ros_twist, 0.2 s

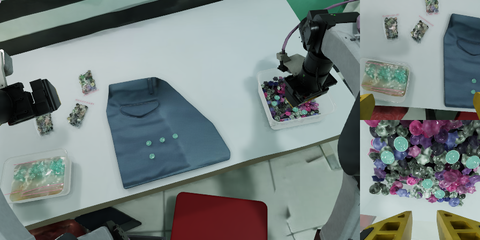R 384 -219 83, -4 0 -100, 43 -90 -2, 23. L 239 372 304, 43 19 -88, 38 -92 -1, 94. Camera 3 -3 725, 45 14 -88, 6 -99 -12

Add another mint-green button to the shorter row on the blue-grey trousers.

right_twist: {linear: {x: -0.009, y: 0.002, z: -0.044}, angular: {x: -0.01, y: -0.04, z: -0.03}}
right_gripper: {position: 0.023}
left_twist: {linear: {x: 0.000, y: 0.000, z: 0.000}, angular: {x: 0.00, y: 0.00, z: 0.00}}
left_gripper: {position: 0.094}
